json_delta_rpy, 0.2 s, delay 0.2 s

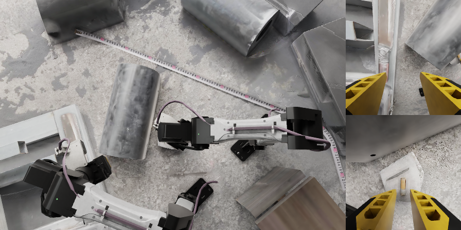R 212 45 65, 21 23 -95, 30 -94 -16, 24. L 304 299 199, 14 -5 -99, -29 -96 1, 61. Camera 182 81 981, 10 -9 -99, -69 -72 0

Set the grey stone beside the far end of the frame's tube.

{"right": {"position": {"x": 14.4, "y": -7.6, "z": 9.5}, "rotation": {"roll": 3.5, "pitch": -5.8, "yaw": 2.3}, "grip": 0.26}, "left": {"position": {"x": -10.6, "y": -22.1, "z": 1.3}, "rotation": {"roll": -0.1, "pitch": -0.2, "yaw": 3.1}, "grip": 0.72}}
